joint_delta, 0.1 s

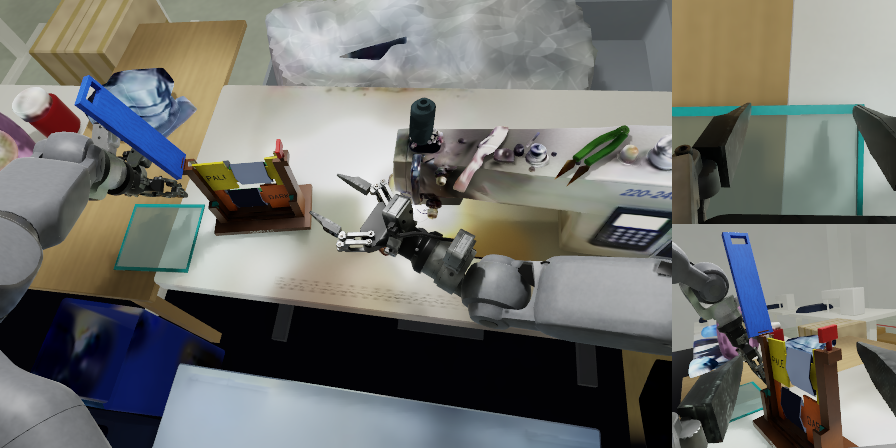R joints -157 -54 92 104 73 36 15, 512 144 248, 49 87 11, 87 -49 -1, 78. L joints 130 51 -39 -49 -125 32 28, 630 553 54, 33 -3 -94, -5 -100 2, 68. Camera 154 -2 870, 44 18 -88, 8 -98 -16

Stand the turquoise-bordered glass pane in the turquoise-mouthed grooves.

L510516519514470494493501
